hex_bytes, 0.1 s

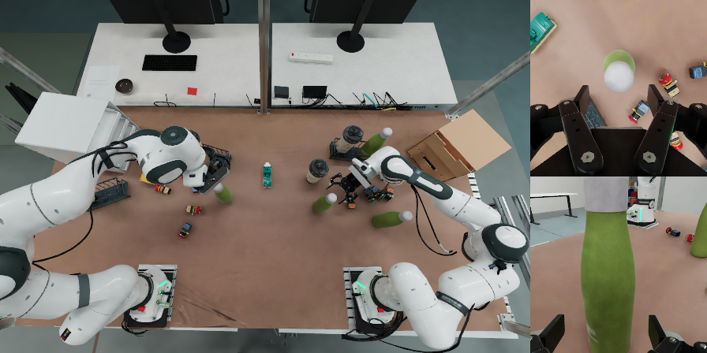R 340 1046 229, -75 37 -55, -59 0 81, 88. L -210 867 252, 9 99 -9, -69 0 -73, 68. Camera 1168, 1 95 30, 100 -1 0

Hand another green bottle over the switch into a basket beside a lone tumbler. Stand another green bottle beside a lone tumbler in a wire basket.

84A7F98B68008008000008008058BA800800800385
